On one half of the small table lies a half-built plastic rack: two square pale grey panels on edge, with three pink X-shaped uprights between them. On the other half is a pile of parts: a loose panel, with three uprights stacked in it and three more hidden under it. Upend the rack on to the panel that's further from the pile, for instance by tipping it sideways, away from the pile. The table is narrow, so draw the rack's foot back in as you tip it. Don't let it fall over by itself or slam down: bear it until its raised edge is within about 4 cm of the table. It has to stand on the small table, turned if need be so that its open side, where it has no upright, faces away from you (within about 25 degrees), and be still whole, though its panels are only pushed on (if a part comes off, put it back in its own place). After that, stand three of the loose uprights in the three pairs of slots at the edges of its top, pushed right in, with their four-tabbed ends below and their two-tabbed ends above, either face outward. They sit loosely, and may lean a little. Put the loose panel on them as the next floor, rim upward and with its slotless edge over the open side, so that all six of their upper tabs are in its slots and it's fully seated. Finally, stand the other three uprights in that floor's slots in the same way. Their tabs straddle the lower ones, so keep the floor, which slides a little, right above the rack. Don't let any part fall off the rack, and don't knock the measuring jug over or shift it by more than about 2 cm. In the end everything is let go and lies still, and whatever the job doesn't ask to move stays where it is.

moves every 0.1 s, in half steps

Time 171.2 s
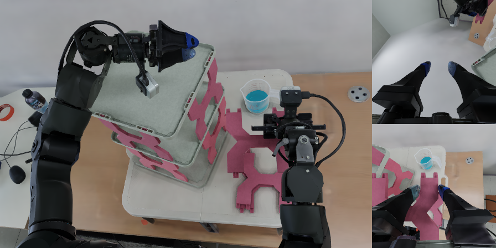C558 R522693360492572569599512499041e520671272 L481622365595531509468591527040e407629320

R503376542514506512490
R505374544514506512490
R503372544513506510490
R501374542513506510490
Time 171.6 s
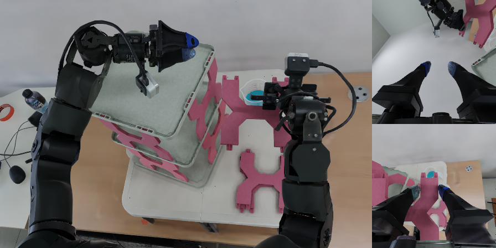C558 R523667368490566575598521495041e522663284 L481622365595531509468591527040e407629320

R499376540514504512490
R499376540514504512490
R497378541512504513490
R495378541512504513490e508420547
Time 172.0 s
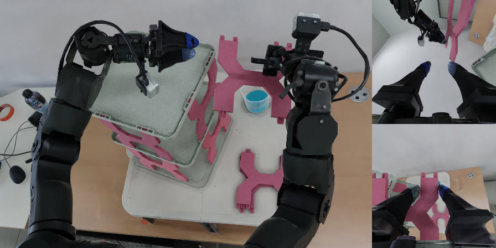C558 R523644375487559580595531493041e522652294 L481622365595531509468591527040e407629320

R497376541512504513490e507412541
R501422524507502505490
R503466510
R498498502
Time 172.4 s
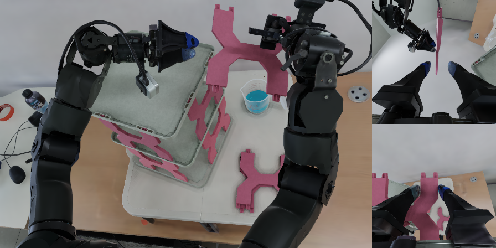C558 R524631378485555582594535493041e523642299 L481622365595531509468591527040e407629320

hold
R496500502
R496500502
hold
hold
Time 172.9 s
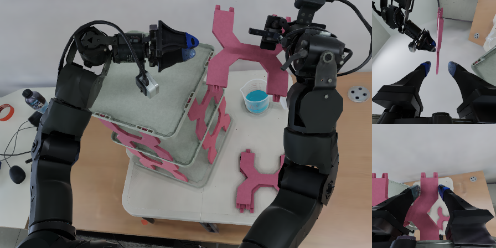C558 R524632378486556582594535493041e523642299 L481622365595531509468591527040e407629320

hold
L518506500
L536512500
L548518496500502500500
L544518497
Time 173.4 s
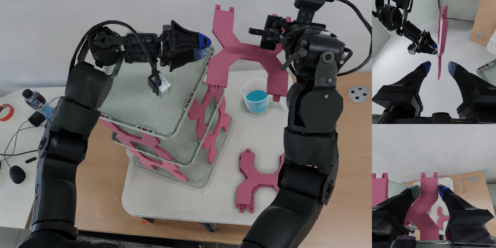C558 R524632378486556582594535493041e523642299 L488623365595531509468591528040e411629321

L526514499
L522512501
L523512503
L524512501
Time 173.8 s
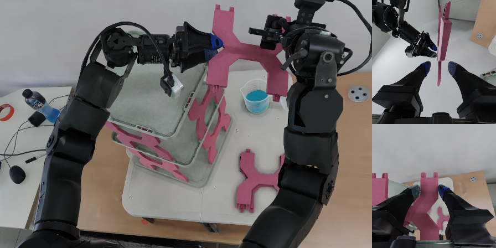C558 R524631378486556582594535493041e523642299 L493625365595531509468591528040e415630321

L516508500
L512508502
L512506502
L514506500
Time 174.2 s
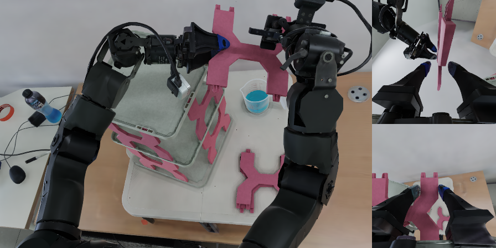C558 R524631378486556582594535493041e523642299 L496626365595531509468591527040e417630321

L514508502
L514508502
L510506501
L504502501500502500460
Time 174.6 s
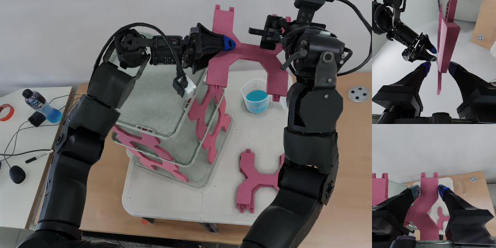C558 R524631379485556582594535493041e523642299 L498628365595531508468591527033e419630321

L500502502500502500460
L498502502500500500475
L500500500500500500493
L500500500500500500493
L498502500500500500493
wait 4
R500500500500500500526
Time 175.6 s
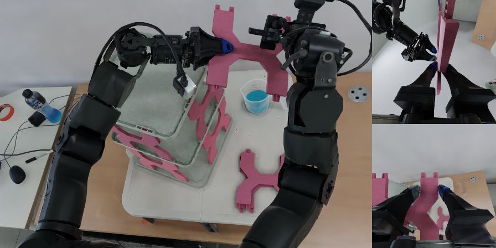C558 R524631379485556582594535493042e523642299 L498628365595531508468591528008e420629321

R500500500500500500526
R500500500500500500522
R500500500500500500505
hold
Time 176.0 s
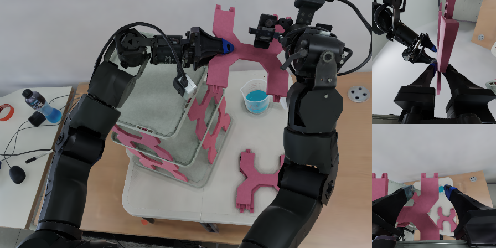C558 R524631379485556582594535493066e523642299 L499628365595531508468591528008e420629321

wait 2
R500498496
R501496492
R504482469
R505468445
R511472458e539492471
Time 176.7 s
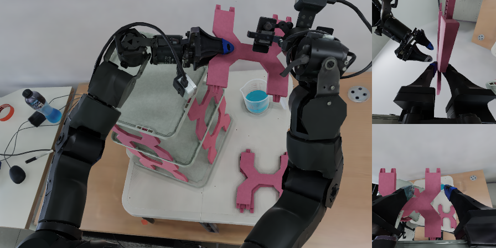C558 R522627372484555582593535495066e525642297 L499628365595531508468591528008e419630321

R483486478505494493500e533496474 L481496506489492491493
R460498485506488485500 L461494511478484485493
R467500490505490489500 L442494519473478479493
R490504497 L438494522475476479493
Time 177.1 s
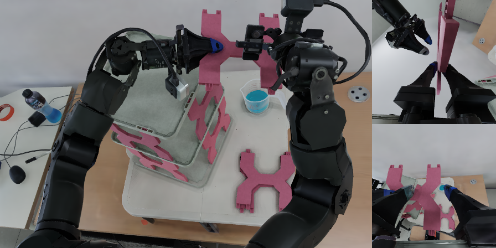C558 R517625370482553583595530501066e529642294 L492627367597522514477597512008e413635320

R502506500e520488485 L442494517475478479493
R504504500e526484481 L442492517475480481493
R512502497 L442494517475480481493
R508498497 L442494517475478479493
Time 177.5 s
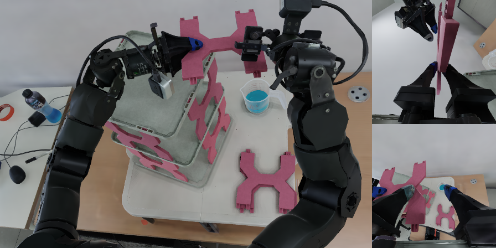C558 R516626370482554582595530502066e531641293 L484626370597513523488599494008e407642318

R504500500 L442494517473478479493e455522481
R502504500e518486486 L440494518473478481493e455516481
Re520482483 L440498520476478485493
R506504497 L441492515477480481493
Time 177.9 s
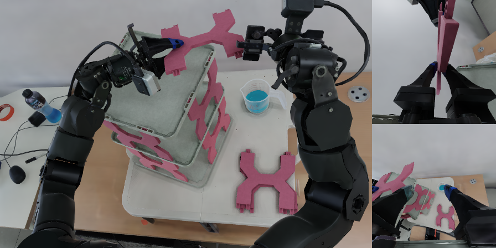C558 R517626370483554583595530501066e533639291 L472625373593504536507596472008e399647314

L441490515477478479493
L439492516475478481493e461508479
R470506506503492496500 L449496512478482485493e459498481
R441508511507484489500e498494502 L453500514485484490493
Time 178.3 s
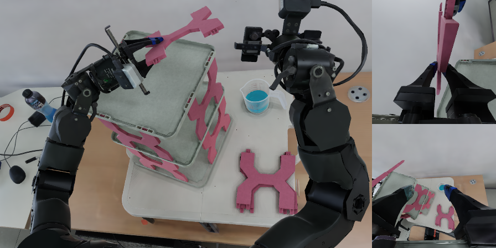C558 R516626370482554583596529502066e533639291 L463624376588499547523588459008e394650310

R423512514506480485500e493496509 L461498509484486488493
R449510508503486490500 L471500508491490493493
R449502508507486491500 L470496506491490493493e469486490
R437506512509484489500 L467496508487488490493e464482488
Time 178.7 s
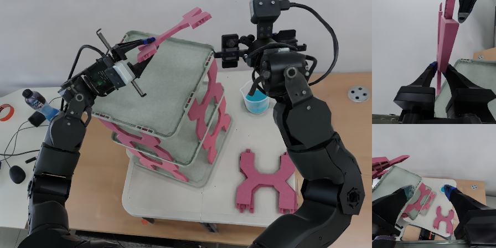C558 R504628372477552583597520514066e531639293 L457624377584497554534580452008e391651308

R417512512508478487500 L457498511485486494493
R447510509505486491500 L472496505491492495493
R449510508503486492500 L472494505493492493493
R437510512507482489500 L465498508487488490493e474488487
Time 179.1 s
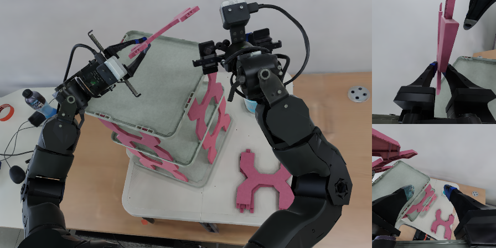C558 R492630374472550582596512526066e528640296 L453623378580496559542573447008e388650306

R417514512506478487500 L457494511484484488493e468484486
R451508508505488491500 L471498508492490497493
R451506508505486491500 L476496503491492495493
R439506514507484489500 L467494506487488492493
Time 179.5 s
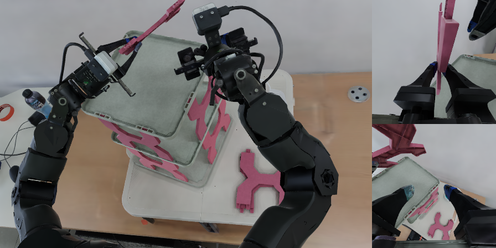C558 R481631376467549581593503536066e523640299 L448623380576498565551565444008e384648305

R419512514506480487500 L457492509487484490493
R447508509505486491500 L469494508493490493493
R451506508505486491500 L472496505491492493493e483488490
R439506512507484489500 L465496508487488490493e481486490
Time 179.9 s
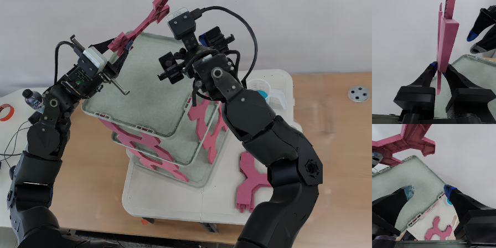C558 R470633378463549579589495545066e518639303 L442623381571498571559556442008e382648303

R419512512508480487500 L457496511485484492493
R448508506505486493500 L472492505491490495493
R450508506505486493500 L472492503493490493493
R439508512507484489500 L465492506489488489493
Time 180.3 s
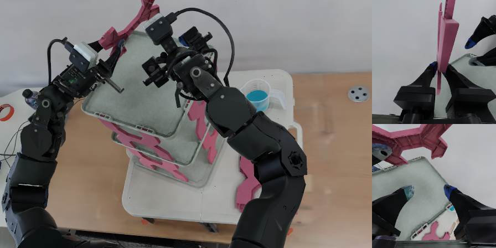C558 R459635380458548577583487554066e512638306 L437623383565501576567547442008e381647302

R419510512506478487500 L457492509484486488493
R448506506505486491500 L470494506491490493493
R453506508505488491500 L470494506493490493493
R439508512507484489500 L465494506487488490493
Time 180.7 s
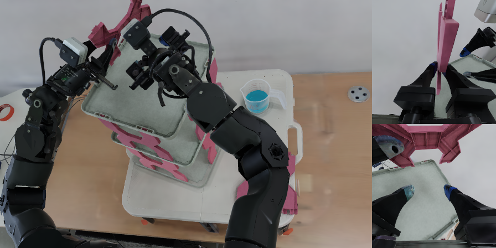C558 R448637382453549574575478562066e505636309 L432623384560503580574536443008e380647301

R421510512508480487500 L455492510484484488493
R450506506505488491500 L468492506493490493493
R482502502 L465492506489488491493
L451492510480482484493
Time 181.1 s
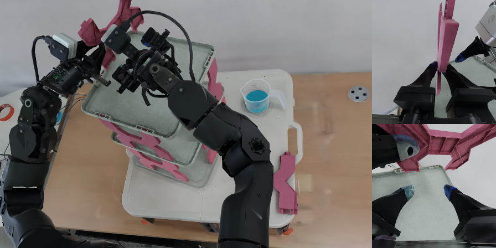C558 R439638383450550571569473567066e499634310 L427623386554509584581523445008e379646301

L437488514478478483493
L439484514480478482493
Re510486501 L457488509487486490493
Re510484501 L465494506491490491493
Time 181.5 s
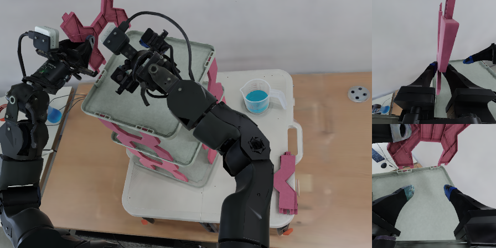C558 R438638382450549571569473568066e499633310 L419623388546515587588507452008e378645301

R506498503 L463500507489488489493
R504498501 L465500506491488491493
L476502503496492497493
L484506502
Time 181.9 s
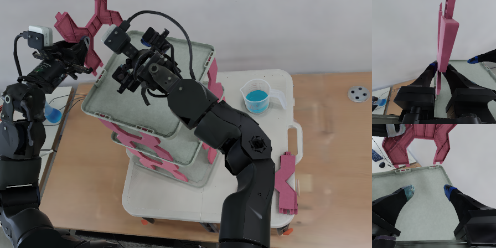C558 R439638383450549571569473567066e500632310 L415624389542518589590500457008e378645301

L488510499
L488512499
L488512499
Re508486499 L490510499
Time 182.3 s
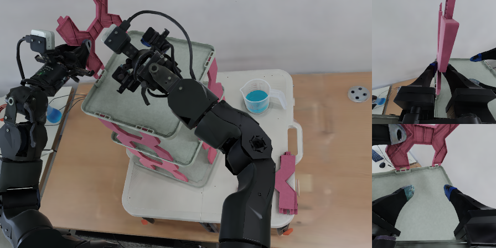C558 R439638383450549571569473567066e500632310 L414627389542519589590499457008e378645300

Re508486501 L490508499
L490500499
L490494499
R498504500 L490492499
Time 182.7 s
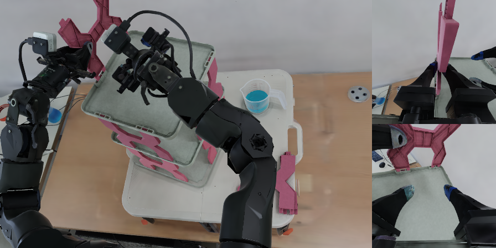C558 R439638383450549571569473567066e501630310 L414629389542519589591499458008e378646299

L490492499
L490492499
L494494499
hold
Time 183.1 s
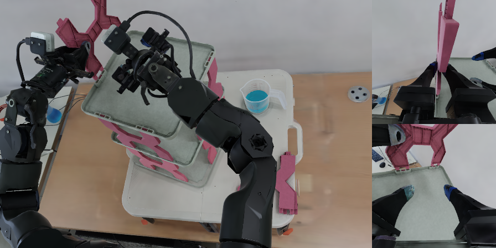C558 R439638383450549571569473567066e501630310 L413628389541519589591500458008e377646299

hold
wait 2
L498502500
L498504500500498500493
L498506500
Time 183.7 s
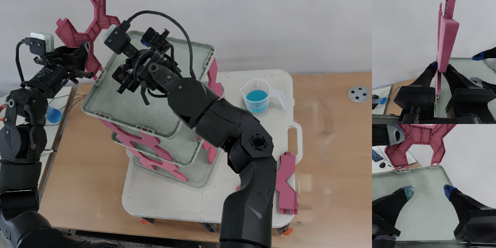C558 R439638383450549571569473567066e501630310 L413628389541518589591500458008e377646299

L500508500
L498506500
hold
hold
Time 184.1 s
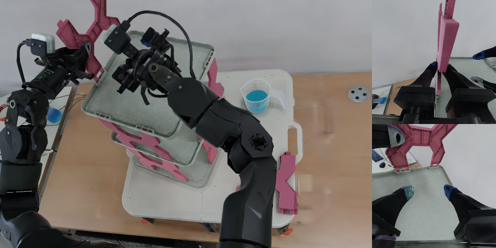C558 R439638383450549571569473567066e501630310 L413629389541518589591500459008e377646298

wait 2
L500502502
L498504502
L500508502
L500510500
L500510500
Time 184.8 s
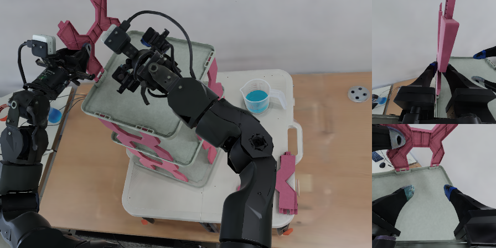C558 R439638383450549571569473567066e501630310 L413629389541518590591500459008e377646298

L500510500
L500508500
L500508500
L500504500
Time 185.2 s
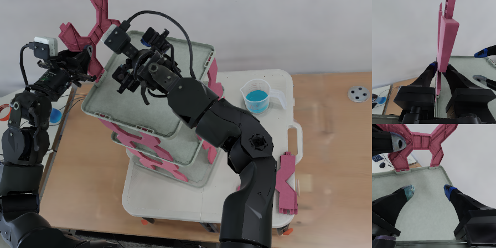C558 R439638383450549571569473567066e501630310 L413631389541518590591500459008e377647298

hold
hold
hold
L500504500
L500508500
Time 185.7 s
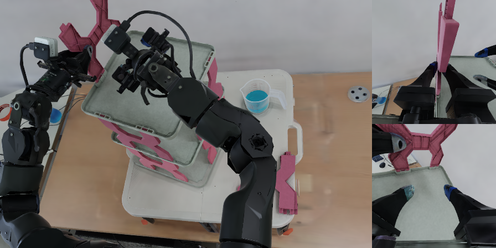C558 R439638383450549571569473567066e501630310 L413632389540518590591500459008e377647297

L500512500
L500510500
L500506500500500500527
L500502500500500498527
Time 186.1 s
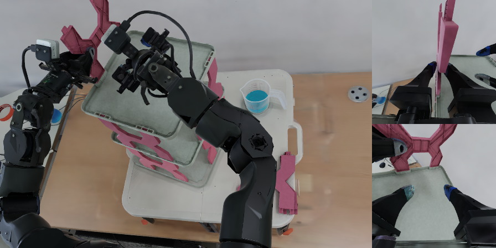C558 R439638383450549571569473567066e501630310 L412633389540518590591500459022e377648297

L500502500498500500520
L500504500
hold
hold
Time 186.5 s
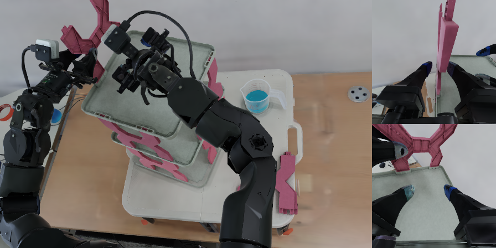C558 R439638383450549571569473567066e502630310 L412633389540518590591500459034e376648297

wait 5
R524498481503498494500 L495500489
R548498462506494485500 L489500475
R563500454508494481500 L484500470
R541504471504496487500 L491500479
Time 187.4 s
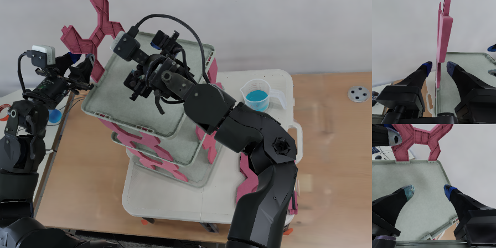C558 R447636377452550572565465568066e511630308 L411633385541519589591500459034e373647293

R539504471504496487500 L489498473
R552504461506496483500 L487498459
R565502454508496481500 L480498450
R543504471504496487500 L488500467
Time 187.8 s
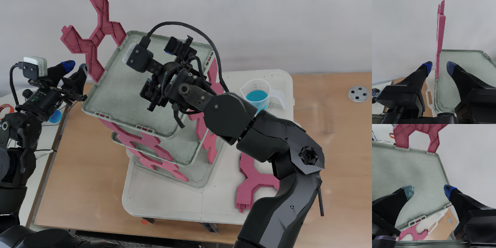C558 R455636371455552573560457568066e520630304 L408633378541518589591499459034e369645286

R541504471504496487500 L505502475498502498500e498512484
R550504462504496483500 L519502473497506494500e505522489
R563502454506496481500 L529498470499508492500
R540500469504496487500 L526506481497506492500
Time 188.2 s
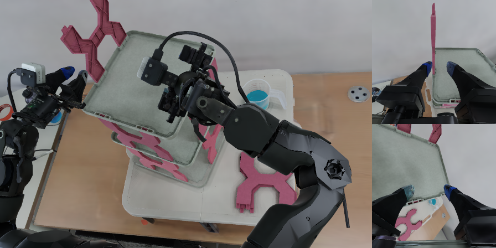C558 R465637363459554573552448568066e529630297 L410633372543519588590499457034e368645282

R540500469504496487500e531510470 L526504481497506492500
R549502460506496485500e538510461 L527502476497506492500e512528499
R561504456506498483500 L533502472497508494500e516534500
R559516456502502484500 L540500469497510488500
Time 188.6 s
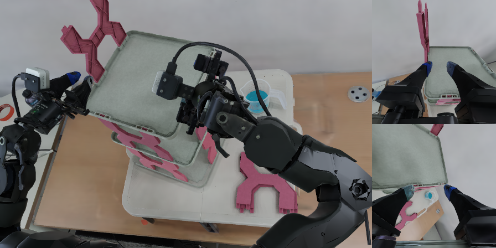C558 R475637356462555574544440567066e536631290 L414633368547521586588496453034e369648282

R555526455501506488500 L544502464495510489500
R536524465499504492500 L533502474497508490500
R527540472494512499500 L535500472497508490500e523540503
R523556471488520503500 L540502465495510489500e529548504
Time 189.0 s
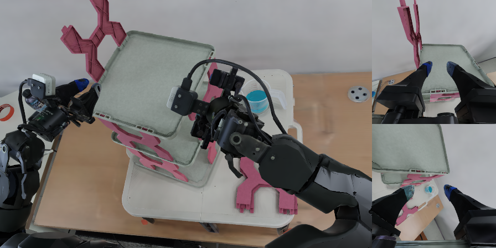C558 R481643349468557576548441565066e540632282 L420633362552522583586492449034e370651281

R515546478490514501500 L533498474499508488500
R508550481488516503500 L530498480497506490500
R508564481487524508500 L537500477495508489500
R503560479486518504500 L536500479497508490500e528534513
